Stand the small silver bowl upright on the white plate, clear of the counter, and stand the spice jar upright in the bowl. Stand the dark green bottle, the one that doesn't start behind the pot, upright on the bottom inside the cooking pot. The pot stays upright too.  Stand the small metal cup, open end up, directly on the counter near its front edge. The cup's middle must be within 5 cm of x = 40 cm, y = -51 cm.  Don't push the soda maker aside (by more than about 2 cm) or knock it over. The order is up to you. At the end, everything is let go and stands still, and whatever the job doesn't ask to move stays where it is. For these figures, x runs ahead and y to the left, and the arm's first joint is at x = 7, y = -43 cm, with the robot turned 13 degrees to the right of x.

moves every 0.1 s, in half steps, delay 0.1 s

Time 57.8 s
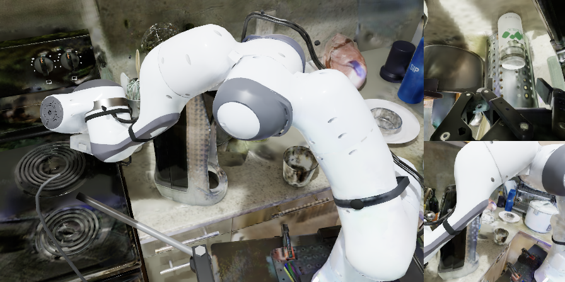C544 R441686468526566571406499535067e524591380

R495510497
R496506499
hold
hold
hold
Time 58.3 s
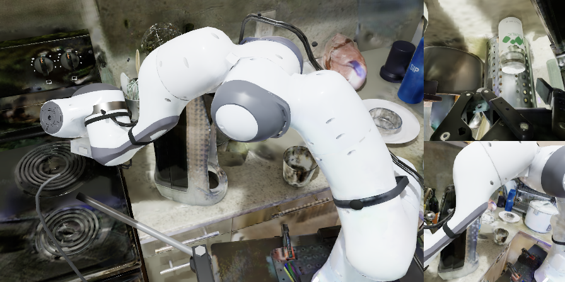C544 R441688468526565571406500534067e523591380

hold
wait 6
R504524510504504499500
R507544519508508499500
R511560527508508499500
R509564531508508499500
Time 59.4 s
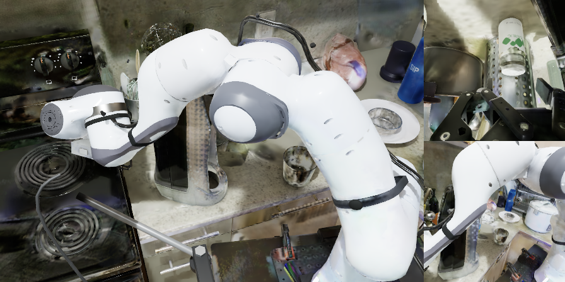C544 R442692469527564572406501534067e522593381

R506550525506506501500
R502540522507504503500
R499532516505502503500
R498528514503502506500
R498520512503502506500
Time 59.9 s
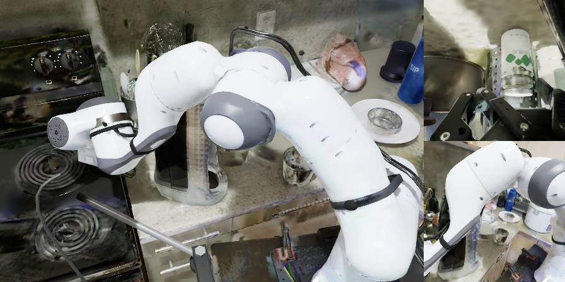C544 R443700472529563572406503535067e519598382

R498518512503502506500
R500518510503502504500
R500520510
R499518508503502504500
R497518509503502506500
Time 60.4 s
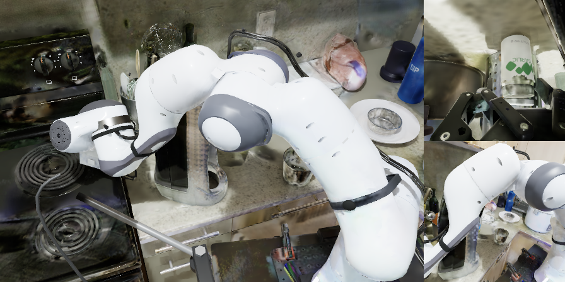C544 R443703472529563572406503535067e518600383

R497516509505502505500
R497512509505504505500
R499508508503504504500
R499506506
R499502506
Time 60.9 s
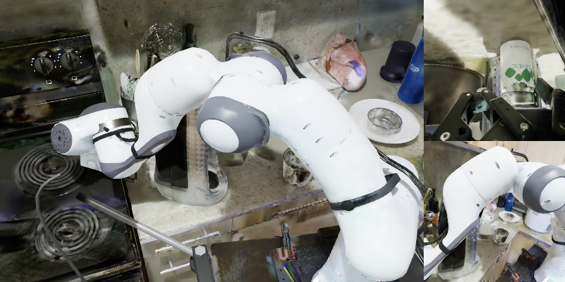C544 R443705473529563572407502535067e518601383

R501502506
R501502506
R503504504
R502504502
hold
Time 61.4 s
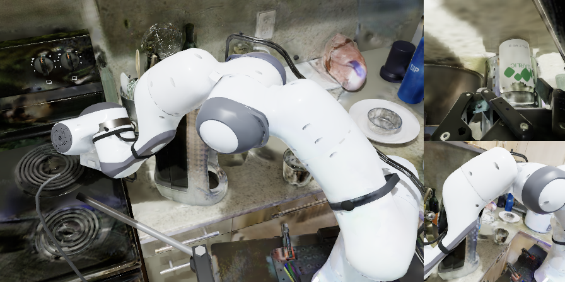C544 R443705474529563572407501537067e517602384

hold
hold
hold
hold
R499500496500498500460
R499500494500498500460
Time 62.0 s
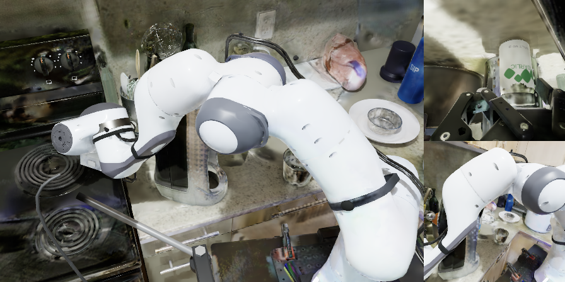C544 R443705474529563572407500537064e517602384

R498500490500498500460
R498498488500500500460
R498498486500500500460
R499498482500500500460
R499496480500500500460
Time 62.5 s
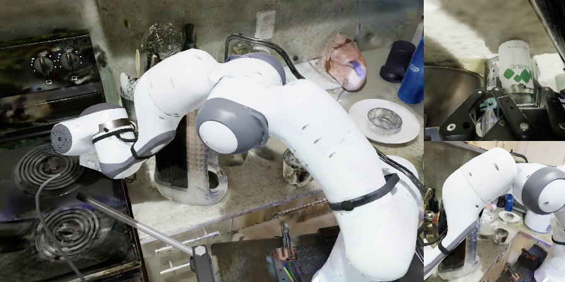C544 R442705473528563572407500537044e517602383

R500496476
R499488470
R500482464
R502456465
R507430466
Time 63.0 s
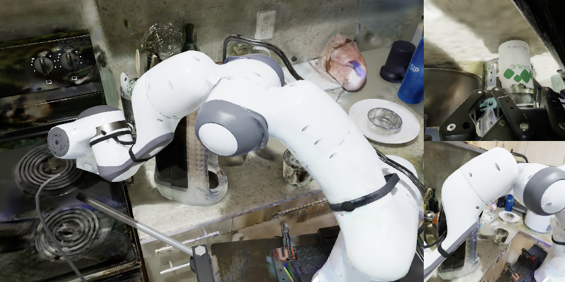C544 R440705470527563573406499535044e517601382

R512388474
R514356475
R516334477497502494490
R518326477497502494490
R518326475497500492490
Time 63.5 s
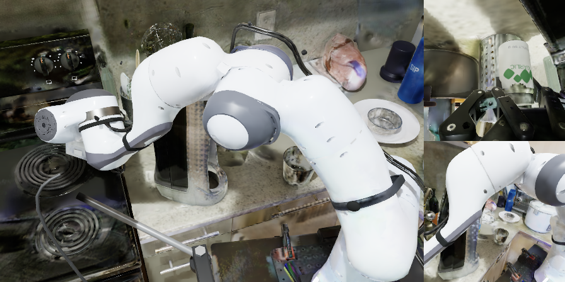C544 R437683469527562574407497536044e521593379

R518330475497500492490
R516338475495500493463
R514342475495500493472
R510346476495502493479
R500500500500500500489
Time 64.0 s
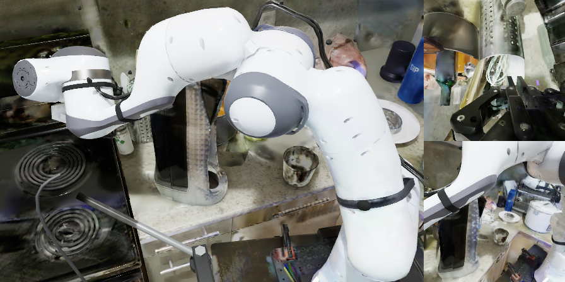C544 R437652468527561575407497536001e528585376

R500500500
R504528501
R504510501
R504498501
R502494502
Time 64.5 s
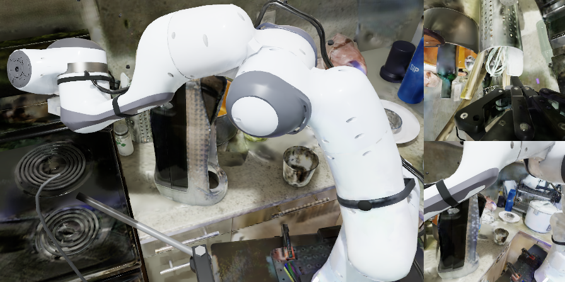C544 R437652468527561574407497536000e528585376

R502494502
R501522496496500501500
R499550492490500502500
R496580488488500500531
R493602483488502500531
R493612481488502500528
R495586483490502502519
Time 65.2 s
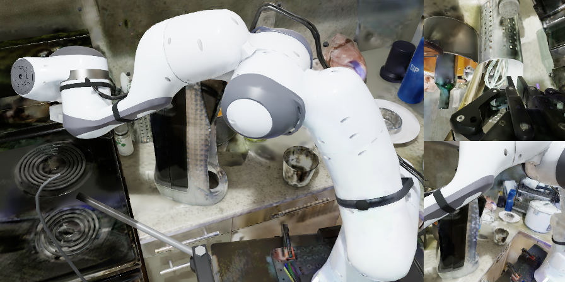C544 R436663468527564572407498536021e526587377

R494582479494502499540
R496574478498502498539
R496572476500502498538
R496560478502500498530
R498550486504500497520
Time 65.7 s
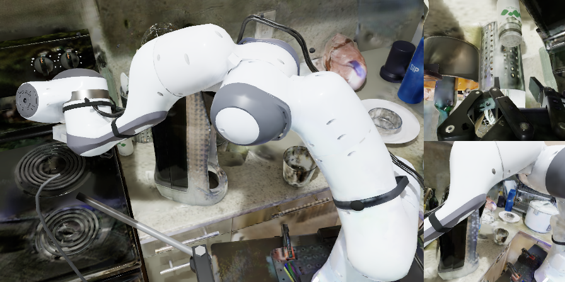C544 R435677465528565571407500537058e522592378

R501540492504498497511
R501534496
R504530497
R504526497
R504524499
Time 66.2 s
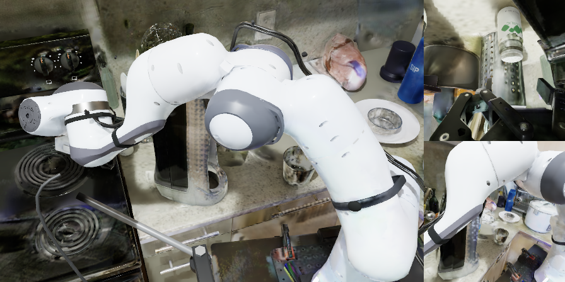C544 R435683464528564571407500537070e520595379

R506524499504500497500
R506524501
R506522501
R504514499
R502508500
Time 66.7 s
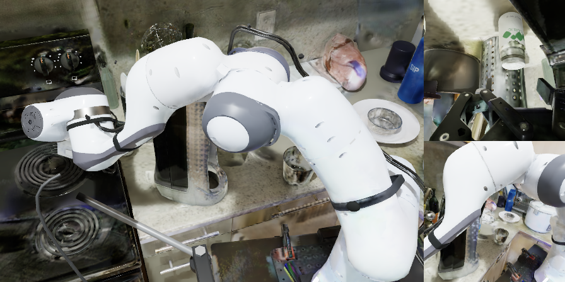C544 R435687465529564571407500538070e519596379

hold
hold
hold
hold
R502502498
R501502496
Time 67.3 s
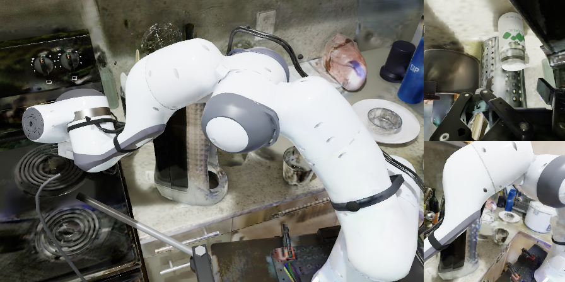C544 R435687465529563572407500537070e519597379

hold
hold
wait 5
R504522510
R507544517498502500500
R510562525
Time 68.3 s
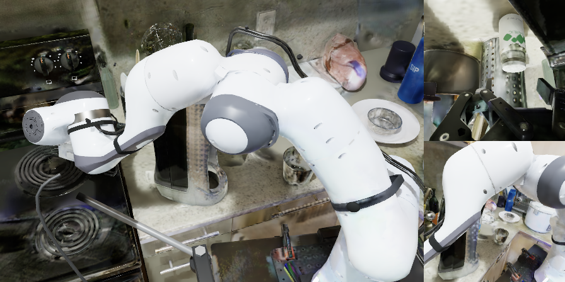C544 R436689465529563572407500537070e518598379

R509572529
R507570527
R502564526
R499552518
R494542515
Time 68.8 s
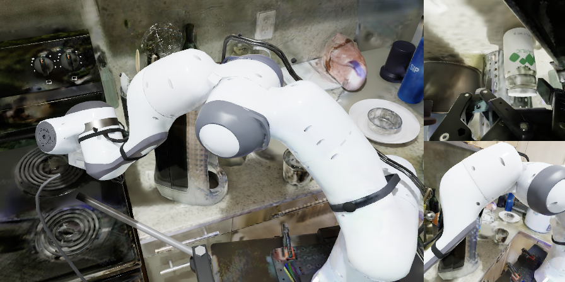C544 R439701468530563572407501538070e516602381

R492530512
R489522510
R488514510500500502460
R488508512500500502460
R488506512500500502460
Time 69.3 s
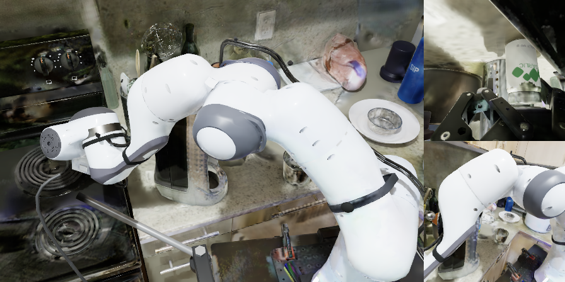C544 R439705469530563572407501537057e516604382

R490506512498502502460
R489506510498502502460
R491506510498502502460
R493506505498502502460
R494506501498500500460
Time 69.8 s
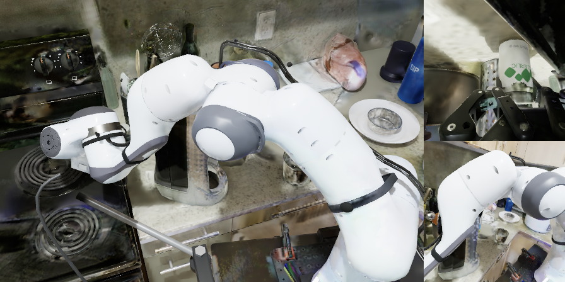C544 R438705470529563572407500538044e515605382

R497506496
R499506494
R501506494
R501506494
R503500493
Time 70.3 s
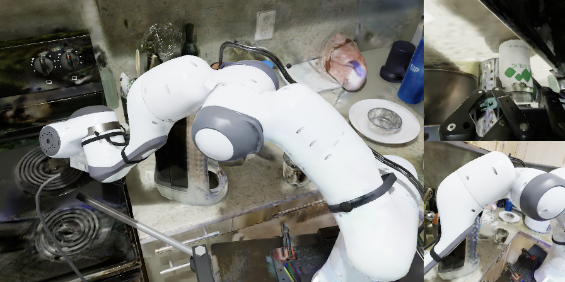C544 R437705471529563572407499538044e515605383

R505494493
R507470495
R509444494
R511402494
R515360493
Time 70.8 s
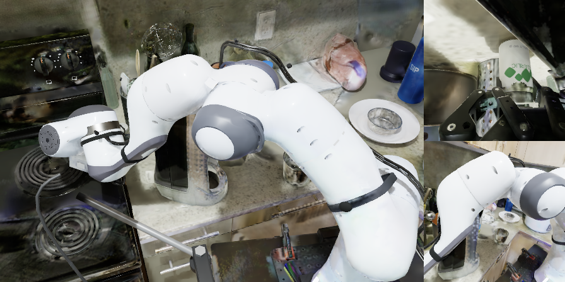C544 R436703470528564572407499537044e516603383

R517326491
R520358488
R524354484
R523354482
R523340482
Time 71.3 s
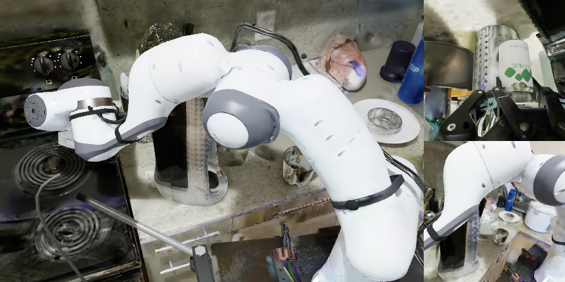C544 R435679470527563572407499537044e521595380

R519324483
R515314481
R513314482
R511318482
R511336482
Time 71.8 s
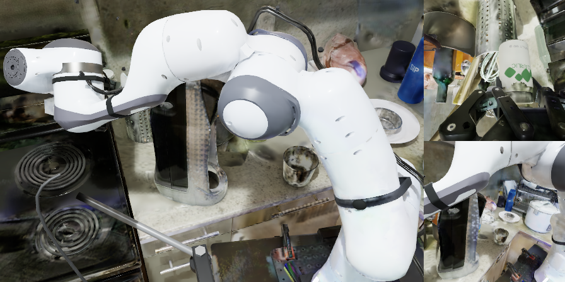C544 R434649469528563572407499537044e525588377

R510352484
R512400484
R512438486
R512468486
R512480488
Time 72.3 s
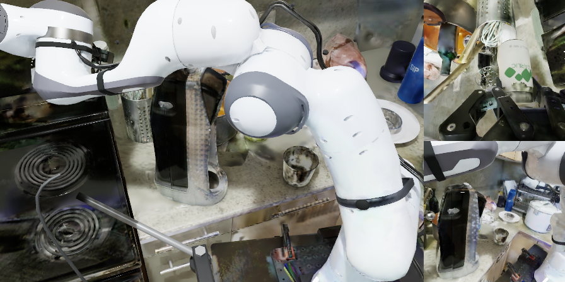C544 R434633469528564572407499537044e527585376

R512480488
R512480488
R511480490
R509482494
R508486499
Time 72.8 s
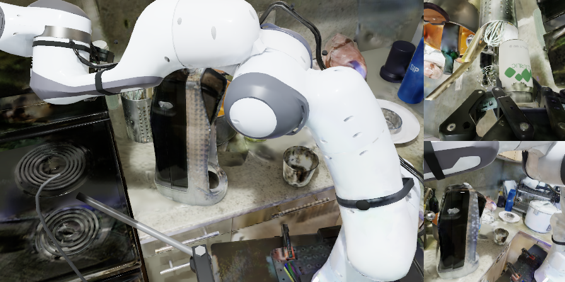C544 R435632467529564572407500537044e527585375

R506492501
R504496501
hold
hold
R502504498
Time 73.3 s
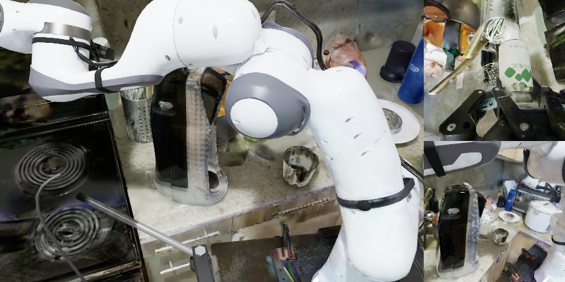C544 R435630467529563572407500538044e528584375

R502504498
hold
R522484521
R543466541500496500490
R564454556500494500490
R573450561498492502490
R575454561498490502490
R558468543498490502490
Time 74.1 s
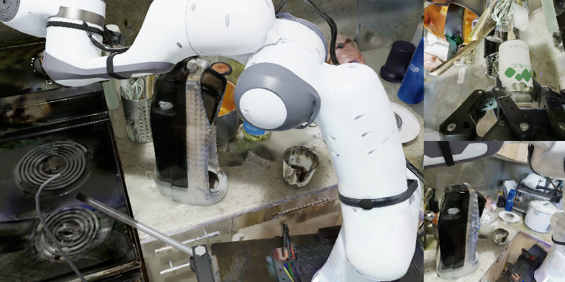C544 R445622476530563572407501537044e533580376

R559478535498492502490
R560482533501492504490
R569482537501492504490
R558484531501492504490
R566484532500492502490
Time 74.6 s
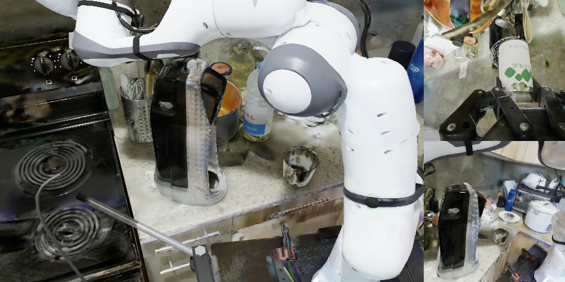C544 R458617484529563572407501536044e542574375

R570486529500494502490
R576486532500494502490
R563490526500494502490
R567492525
R571494523501496504490
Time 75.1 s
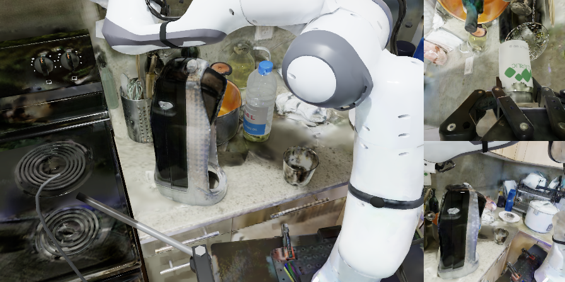C544 R471614490529563572407502536044e551569374

R579494525
R564494520
R568496519502496502490
R570498519502498502490
R579500521502500502490
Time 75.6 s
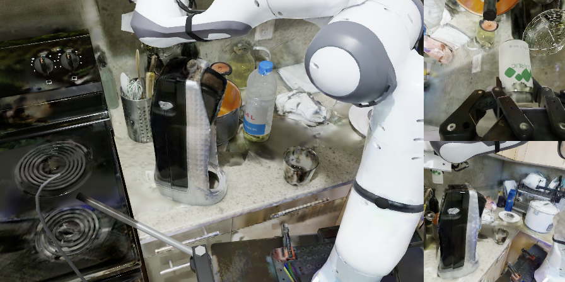C544 R486614494530564571408501538044e559565371

R564498520
R566498519502498502490
R570498519504498501490
R578500519504500501490
R564500518
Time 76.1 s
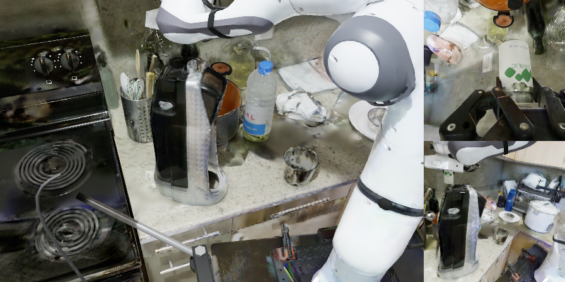C544 R501615497533565569409501542044e566563369

R568500517506498501490
R572500518506500499490
R580502519506500499490
R564500518
R566502517506500501490
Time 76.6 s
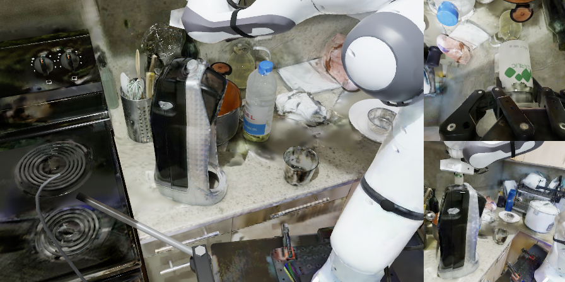C544 R516616500536565567411501546044e571561366

R569504515506502499490
R580508517506502499490
R563504516506500499490
R565506515506500501490
R569508513508502501490
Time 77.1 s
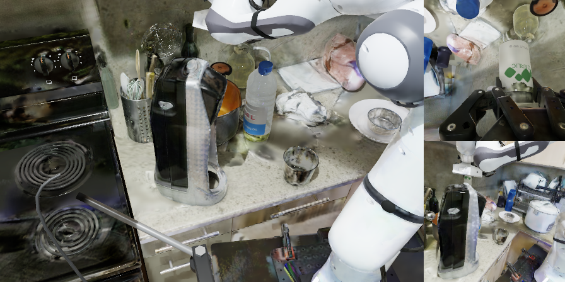C544 R531619502539566565414502550044e576561364

R577512514508504501490
R563508512508502501490
R563510512508502501490
R565512512508504501490
R575518512508504501490
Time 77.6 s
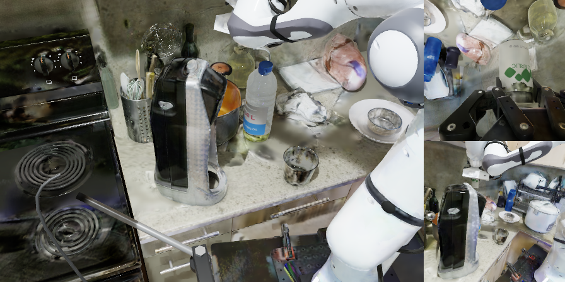C544 R546623503543565563416503554044e580560362

R561512512509504503490
R563516512509504503490
R564518510508504501490
R573522510508504501490
R558518509508502501490
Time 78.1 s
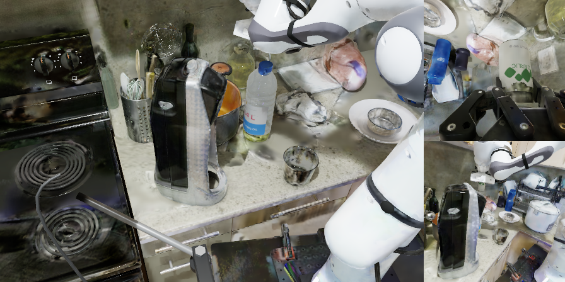C544 R560629504546565560419503559044e582560361

R560520508508502501490
R562522508508504501490
R570526507508506501490
R556520507508504501490
R558524507509502503490
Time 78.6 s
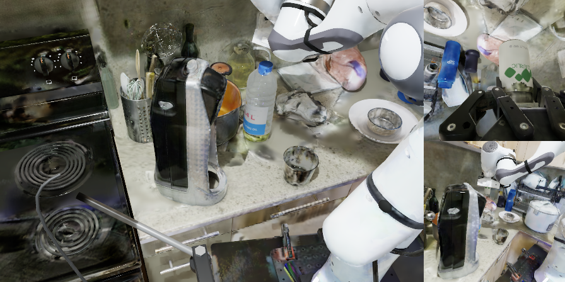C544 R575635504550565557423503563044e584560360

R560526506509502503490
R570532507508504501490
R556524507508504501490
R556528507508504501490
R556532509508504501490
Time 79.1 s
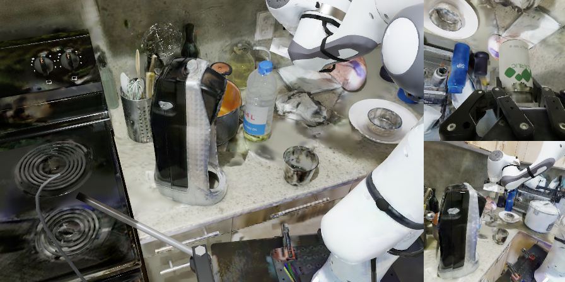C544 R588642503552565555426502567044e586560361

R564538510508504501490
R553534512506502501490
R555538513506504499490
R559540513506504499490
R565546514506506499490
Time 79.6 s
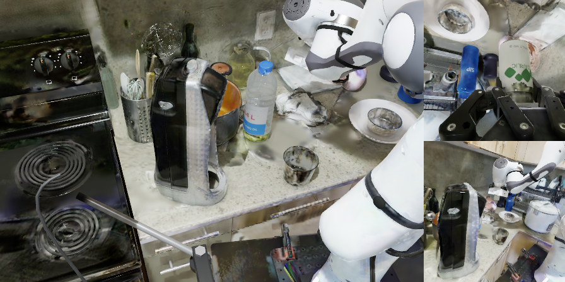C544 R600649501555565553429502571044e586560362

R553540515506504499490
R555542515506504501490
R557544515506504501490
R565550514506504501490
R553542513506502499490
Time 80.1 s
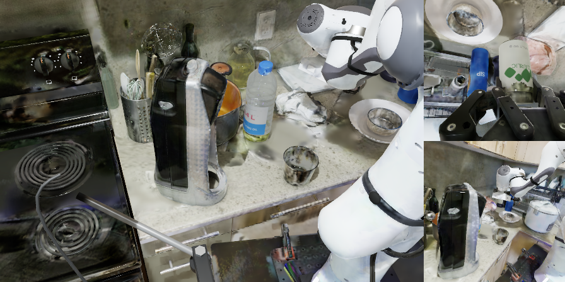C544 R613658500558565550434502575044e586561366

R555546513504504499490
R557548513504504499490
R565554514504504501490
R553546515506502501490
R556548517506504499490
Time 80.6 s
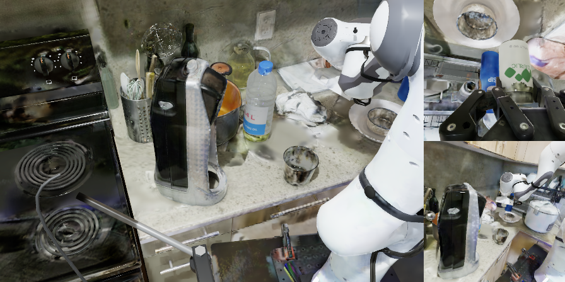C544 R625667498560565547438502578044e586562371

R558550519506504499490
R564556522504504499490
R555546525
R557550527504502499490
R559554527504504499490
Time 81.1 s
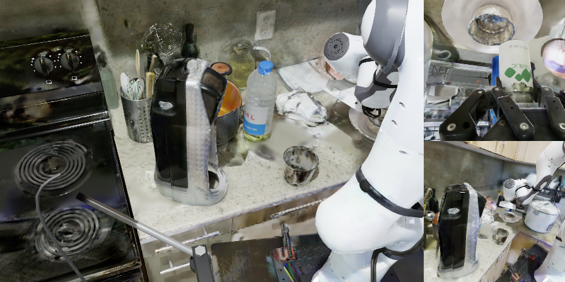C544 R636676496563564544442502581044e586564379

R565562524504504501490
R553554526
R553560526504502501490
R553566526504502499490
R551570526
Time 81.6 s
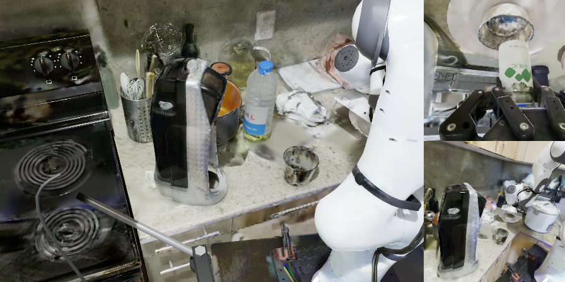C544 R647685495566564541446502584044e586568388

R541562526504500501490
R529560526
R519556527
R512552526
R508548525
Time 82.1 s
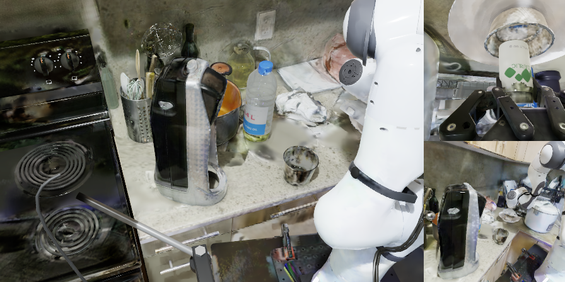C544 R653695495567563540448502586044e586572396

R506542525503496504490
R502532524
R498530525
R496530523501496504490
R496532523501496504490
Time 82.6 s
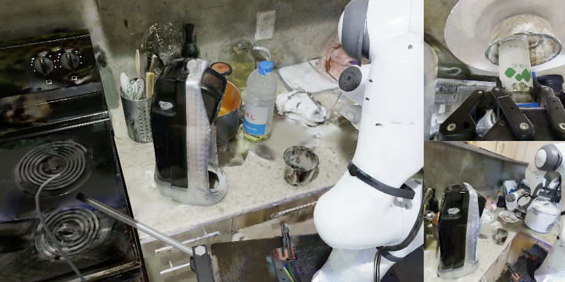C544 R654699495567563539449502586044e585575400

R498534523501496504490
R497532521503496504490
R497528521503496504490
R497522521503494504490
R497516521503494504490
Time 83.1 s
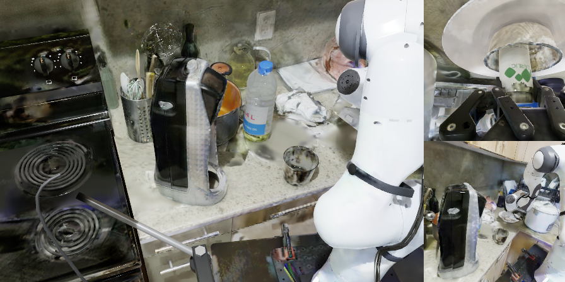C544 R654702495568563539449502586044e585576402

R497514521503494504490
R497512519503496504490
R497514519501496504490
R499514516
R500510512
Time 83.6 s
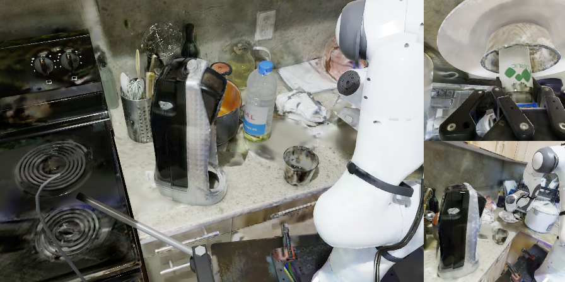C544 R654703497566563540448501585044e586577403

R499506506
hold
hold
hold
hold
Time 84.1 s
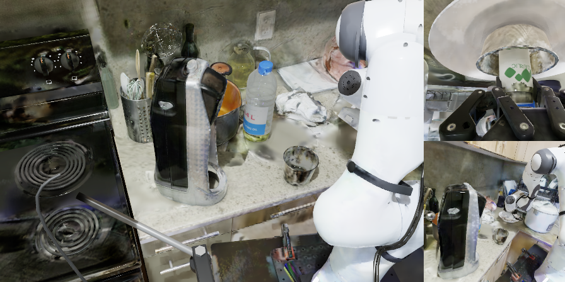C544 R654704498566563541447501585044e586578404

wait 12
R499500496500500500534
R499500496500500500534
R499500496500500500534
R500498498500500500526
R500498498500500500517
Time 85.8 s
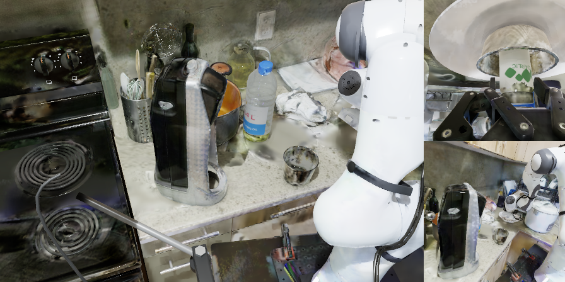C544 R654704498566564541447501585070e586578404

R500498498500500500508
hold
hold
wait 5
R491474495
R482448489
